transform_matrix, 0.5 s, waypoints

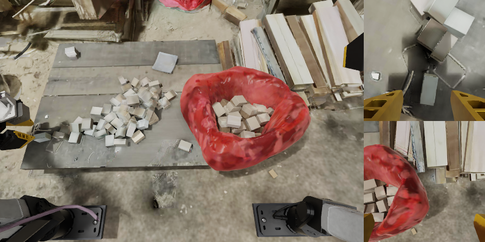R 276 -352 307, 49 1 -87, 1 -100 -1, 94. L 238 431 65, 16 -43 -89, -91 -40 3, 45. Camera 52 0 548, 40 -1 -91, -1 -100 1
right matrix: 0.873 0.007 0.487 0.276 0.000 -1.000 0.014 -0.352 0.487 -0.012 -0.873 0.307; gripper: 0.094
left matrix: 0.370 -0.915 0.162 0.238 -0.806 -0.403 -0.433 0.431 0.461 0.030 -0.887 0.065; gripper: 0.045

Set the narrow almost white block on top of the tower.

right matrix: 0.873 0.007 0.488 0.276 0.001 -1.000 0.014 -0.352 0.488 -0.012 -0.873 0.308
left matrix: 0.323 -0.938 0.123 0.229 -0.837 -0.344 -0.425 0.433 0.441 0.034 -0.897 0.042; gripper: 0.044
